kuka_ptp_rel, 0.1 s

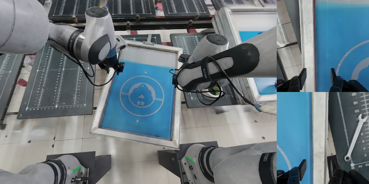R joints 12 1 -7 -159 0 159 18, 379 -290 58, -1 0 -100, -24 -97 1, 53. L joints -20 14 -6 -132 3 146 -14, 477 91 91, 1 0 -100, -25 -97 0, 53. Camera 82 3 703, 40 -7 -92, -8 -100 4

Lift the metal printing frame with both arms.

R: PTP_REL {A1 0.00, A2 -0.29, A3 0.01, A4 -0.01, A5 -0.06, A6 -0.19, A7 0.04}
R: GRIP(53.0)
L: PTP_REL {A1 0.59, A2 0.87, A3 0.50, A4 -0.33, A5 0.16, A6 1.03, A7 0.37}
L: GRIP(53.0)
